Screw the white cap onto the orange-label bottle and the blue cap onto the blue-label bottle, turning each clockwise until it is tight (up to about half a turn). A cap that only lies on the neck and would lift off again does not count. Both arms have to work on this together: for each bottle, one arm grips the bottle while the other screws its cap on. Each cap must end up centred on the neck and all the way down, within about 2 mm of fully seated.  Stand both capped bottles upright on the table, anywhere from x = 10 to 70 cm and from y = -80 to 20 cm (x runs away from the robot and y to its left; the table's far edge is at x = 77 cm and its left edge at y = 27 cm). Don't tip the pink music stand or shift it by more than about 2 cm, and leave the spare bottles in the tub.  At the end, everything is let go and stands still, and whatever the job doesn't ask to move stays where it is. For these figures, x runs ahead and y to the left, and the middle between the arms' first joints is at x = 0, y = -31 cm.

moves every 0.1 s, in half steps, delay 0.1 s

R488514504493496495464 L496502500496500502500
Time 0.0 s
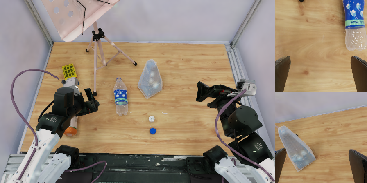C560 R566660347494499600596528506086 L442709351518565574595469504086

R478528509486492491464 L490506498493500504500
R462548513476484483475 L483510498489502506500
R450564517466480477500 L474508498486502507500
R441572513462474475500 L471504497487504509500
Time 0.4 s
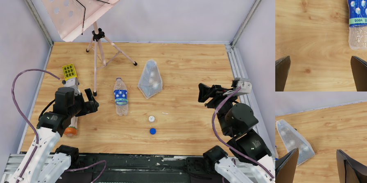C560 R563665348492507599597525507051 L440711351517569571595471506086

R438568507463472472500 L474498498487506509500
R442556501466472475500 L478496498487508509500
R444544497468472478500 L478496496487508509500
R446542497468472478500 L476496497487510509500
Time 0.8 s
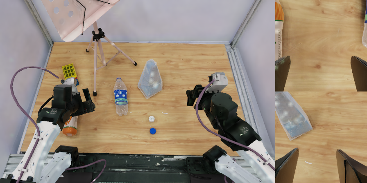C560 R554680351483531593598513514051 L435714351513576564597476510086

R445544495468472478500 L473496496487510509500
R444546493468470478500 L473496496487510509500
R443548491467472479500 L475496495487510509500
R446546492467472479500 L477496494486510507500
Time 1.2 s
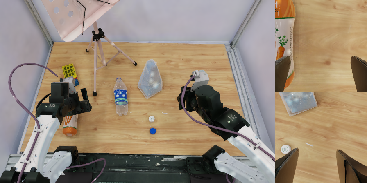C560 R547691350477553582597504525051 L431716350509582557598481511086

R443544491467472479500 L476498497484510508500
R445544490467472481500 L476498497484510508500
R445546490467472481500 L475498495484510508500
R445546490467474481500 L474498493486510507500
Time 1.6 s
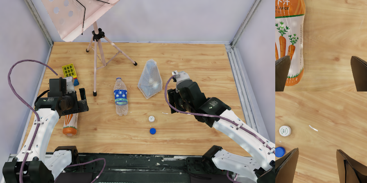C560 R539703349477573565593498536051 L427718349507587549599486510086

R444544493467474481500 L472498494486510507500
R442546492466474482500 L472498494484510508500
R443548491466474482500 L473498496484510508500
R443550491466474482500 L473498496484508508500
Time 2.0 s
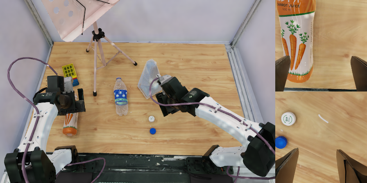C560 R532714349481587546588495547051 L423720349505591541599491509086

R443550491463472481500 L470498495484508508500
R447546489466474482500 L468498494484508508500
R454538490469476484500 L469496493487506509500
R462528488474478489500 L474494493489506508500
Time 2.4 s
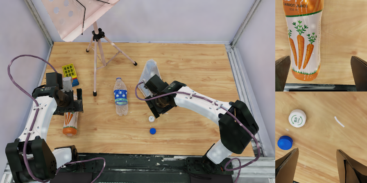C560 R524726348488596526582495557051 L420721349504594533600494507086

R475510491483484493500 L481492494492506506500
R477504491486486494500 L482492496492504506500
R480502492488488495500 L483492498494504505500
R478504493488488495500 L483492498494504505500
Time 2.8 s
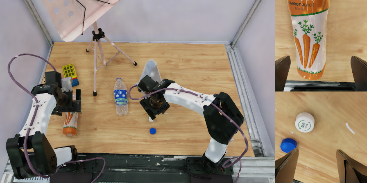C560 R521731347491598516578496563051 L418722348503596529600496505086

R481506494488490495500 L483490498494502505500
R483504493488490495500 L485490497494502505500
R483500493489490497500 L485490497493502504500
R481500494489490497500 L485490497495502503500
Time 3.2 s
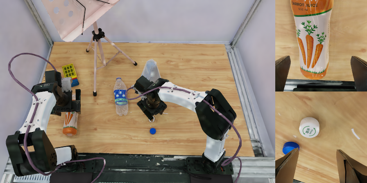C560 R519734347494599511576497565051 L417723348502596527600497504086

R483500493489490497500 L485490497495502503500
R487496493492492497500 L489488497
R492492493493494499500 L492488497
R495486494496494500500 L492488497
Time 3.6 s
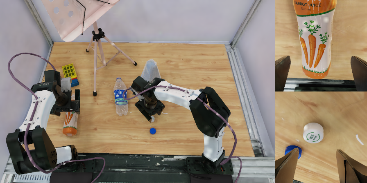C560 R517736347496600507574498567051 L416723348501597525600498504086

R494486497 L492488497
R492486497 L492490497
R492486497 L496494497
R492488497 L498500496
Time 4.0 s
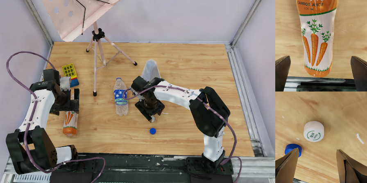C560 R517735347496600506573498568051 L415721348501597525600499503086

R498494496
R500498496
hold
hold
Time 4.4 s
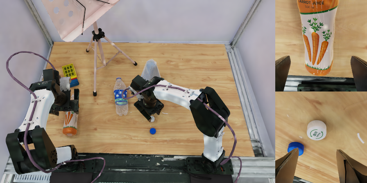C560 R516734347495600506572499569051 L415721348500597524600499503086

hold
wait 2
R496510502498500496500 L499512503488500499500
R496518502494500492500 L495524503477500499500
R496526502490498489500 L494534505468500499500
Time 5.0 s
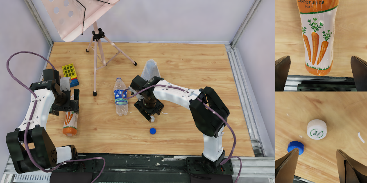C560 R516734346496600505572499569051 L415722348501598522600499503086

R498530501489498488500 L493536504463500499500
R504528498493498490500 L496542497475500500500
R504522495495498494500 L499544494487502500500
R505518497 L503544492
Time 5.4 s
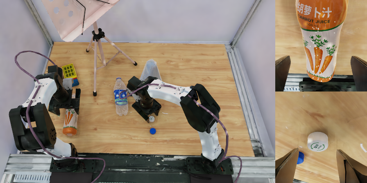C560 R514739347501600500571499570051 L413729350502600506600498504086

R505512497 L502536495
R504514498 L503536496
R504514498 L502534499
R505516497 L503534496
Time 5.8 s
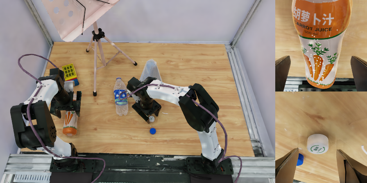C560 R515740347502600500571499570051 L413733349502600505600498504086

R505516497 L503534496
R505516497 L503528496
R507516496 L503526496
R508518494 L503526496
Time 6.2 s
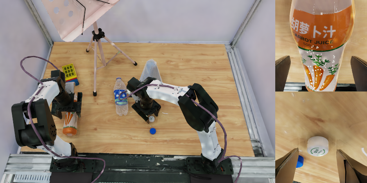C560 R514741347502600500571499570051 L413737349502600505600498504086

R508518494 L503528494
R510518493 L503524492
R511518492 L503518492
R511516492 L503514494
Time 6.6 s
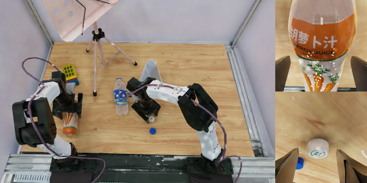C560 R514741348501600500571499570051 L413739350501600505600498504086

R513516491 L503512492
R513516491 L503512489
R511514492 L504510491
R506508495 L503506496
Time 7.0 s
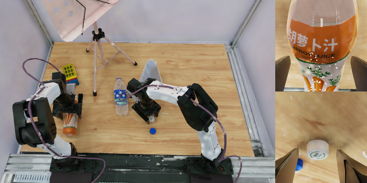C560 R515743347502600500571499571051 L413740349501600505600498503086

R502502499
hold
hold
hold
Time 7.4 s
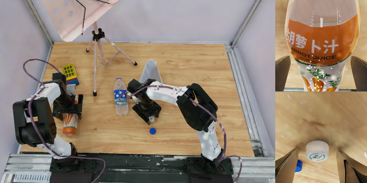C560 R515744347502600499571499571051 L413740349501600505600499503086

hold
hold
R502498499500500500460 L501500497500500500460
R502498499500500500460 L501500497500500500460
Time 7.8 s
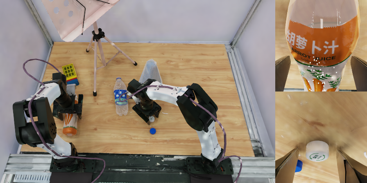C560 R515744347502600499571499571045 L413741349501600505600499503080

R502498499500500500461 L502498499500500500460
R500498500500500500472 L501498502500500500460
R500498500500500500472 L501498502500498500460
R500498500501500502472 L501498502500500500460
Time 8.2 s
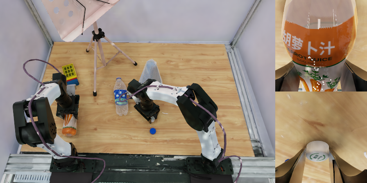C560 R515744347502600499571499571029 L413741348501600505600499503049

hold
R499472503501496502490 L504472503501502502490
R499446503502492504490 L507446505503504501490
R496418505503478510490 L530432514511518503490
R488392511507464517490 L549426524520528508490
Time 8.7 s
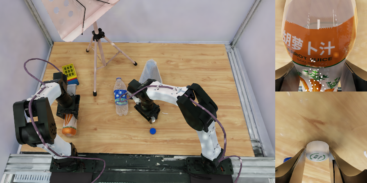C560 R516743346503600498569499572029 L414739349501600504600499501049

R478376518510454524490 L565434525528538510490
R477376517512448528490 L569442525530540509490
R481386512511446526490 L565448525534536509490
R486394507508444523490 L564454523536536508490
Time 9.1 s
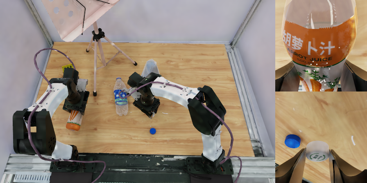C560 R514729348494600502554502584029 L425730352499599517598504481049

R484396508510444524490 L565458520539534505490
R482394509511444526490 L566460522540534504490
R481394508514444527490 L567458524543532500490
R481392508514444527490 L569454525546532496490
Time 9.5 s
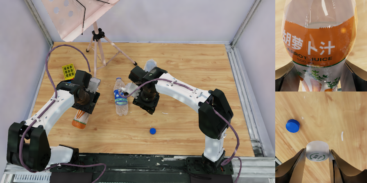C560 R513717348485599502530503595029 L437724353502595532592510462049

R482392509517446527490 L573452523548532493490
R484394508517446527490 L573450523550530492490
R488394506518446529490 L576446521551530489490
R488394506518446529490 L577444523552528487490
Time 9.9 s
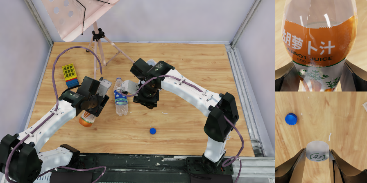C560 R511705349474597502504499600029 L448719353512587548583517447049

R488394506518448531490 L578440520552528484490
R485394506518448531490 L578436520554526483490
R486394503518448531490 L582434518555526480490
R485394501520446530490 L584432519555526480490
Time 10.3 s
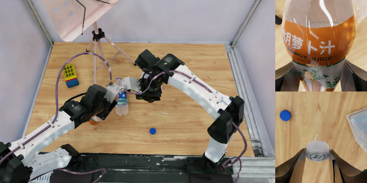C560 R509693351463593502481490598029 L460714352527575561574524437049

R487398498518450531490 L581434521553522481490
R488408495518454529490 L575436522551518480490
R492422493514460527490 L566440522547512482490
R494440492510472519490 L543448522536506483490
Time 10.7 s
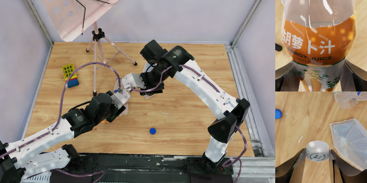C560 R508682352453588499461480590029 L472709351540561568565534432049

R494446492508476519490 L536450522533502485490
R492450493507480517490 L533454521529502487490
R494450497507482517490 L533460516528502488490
R492456497507486517490 L534466514526502489490
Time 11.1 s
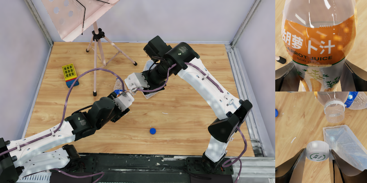C560 R508677352448586497452474584029 L477706352545552573563540433049

R492462497504486516490 L528470515524500490490
R492466497503488514490 L526470516521500489490
R493462499503488514490 L525468514521500489490
R491464500503488514490 L525468514519500490490
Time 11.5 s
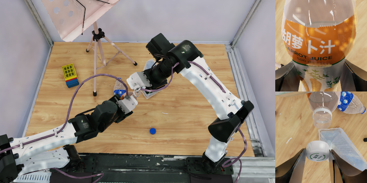C560 R508674351445584496449471581029 L481705352547546575561544434049

R491472500502492512490 L520472512517500489490
R491482500500494509490 L514474513513498491490
R492488502499496507490 L509474513511498490490
R492488502497498508490 L508476511509498491490
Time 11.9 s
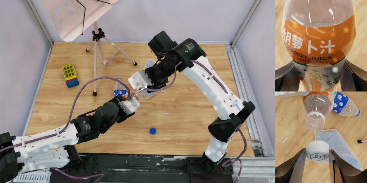C560 R508671351444582496447468578029 L483705352549543576560547435049

R492488502497498508490 L508476511508498489490
R492486502497500508490 L507478510508498489490
R492488502499500507490 L507480510507498492490
R494492501 L505486506505498493490
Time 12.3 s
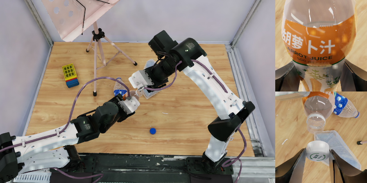C560 R507671351442581495447467578029 L483703352550541577561547436049

R496496500 L502492504
R498496501
R499498503
R499498503
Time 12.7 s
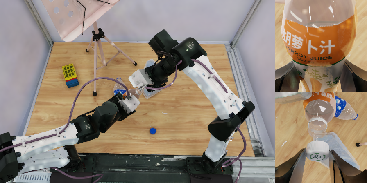C560 R507670351441580494447467578029 L484701353550537578563547438049

hold
hold
hold
hold
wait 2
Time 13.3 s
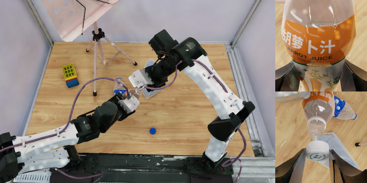C560 R506670351441580494447466578029 L484701353550537578563547438049

hold
R496506497
R493514495502502504490
R488522490
